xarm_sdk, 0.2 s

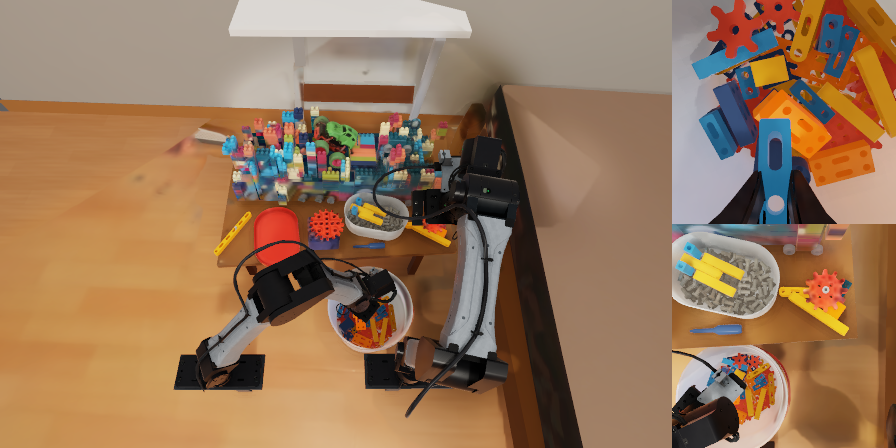R 274 -272 609, 47 0 -88, 1 -100 1, 98. L 196 -128 190, 16 -11 -98, -65 -76 -2, 13. Camera -122 -49 1233, 50 -1 -86, -1 -100 0
right.set_servo_cartesian([274.4, -272.2, 609.2, 179.6, -28.4, 1.0])
right.set_gripper_position(850)
left.set_servo_cartesian([196.0, -128.3, 190.3, -179.0, -11.1, -41.0])
left.set_gripper_position(115)

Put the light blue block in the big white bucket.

right.set_servo_cartesian([274.6, -272.1, 609.3, 179.6, -28.4, 1.0])
left.set_servo_cartesian([201.5, -134.8, 184.5, -178.7, -12.3, -40.6])
left.set_gripper_position(0)
